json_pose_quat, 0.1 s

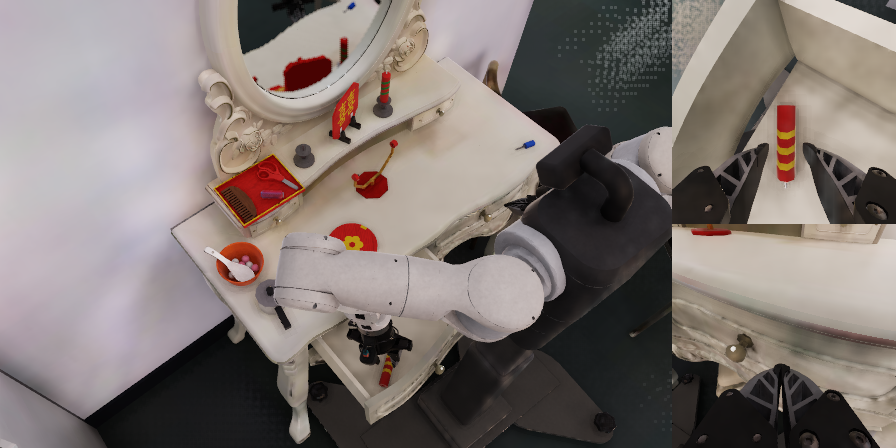R 229 -280 73, 79 29 -54, 34 -94 0, 0. L 132 258 59, -30 1 -95, 81 53 -25, 36. Camera -124 614 1357, 41 -33 -85, -63 -77 0
{"right": {"position": [0.229, -0.280, 0.073], "rotation": [0.084, -0.863, -0.153, -0.474], "gripper": 0.000}, "left": {"position": [0.132, 0.258, 0.059], "rotation": [0.135, -0.479, -0.865, 0.069], "gripper": 0.036}}

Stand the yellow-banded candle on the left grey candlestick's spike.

{"right": {"position": [0.229, -0.281, 0.073], "rotation": [0.083, -0.863, -0.152, -0.474]}, "left": {"position": [0.131, 0.258, 0.053], "rotation": [0.133, -0.480, -0.864, 0.069], "gripper": 0.035}}
